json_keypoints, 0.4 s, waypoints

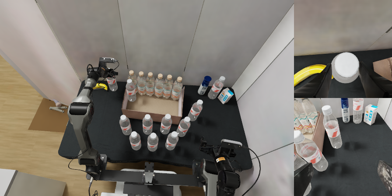R 111 -312 236, 84 -4 -54, -10 -99 -8, 100. L 550 308 201, 64 -4 -77, -5 -100 1, 44. Camera -163 2 1057, 53 4 -85, 6 -100 0
{"right": {"points": [10.0, -307.3, 301.3, 116.6, -252.8, 240.9, 104.4, -371.6, 231.0]}, "left": {"points": [473.5, 313.4, 293.3, 548.8, 276.6, 201.7, 552.2, 340.1, 201.1]}}

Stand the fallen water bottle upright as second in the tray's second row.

{"right": {"points": [10.0, -307.3, 301.4, 116.7, -252.9, 241.0, 104.5, -371.6, 231.1]}, "left": {"points": [473.4, 310.2, 299.5, 549.1, 273.3, 208.1, 552.8, 337.8, 208.0]}}
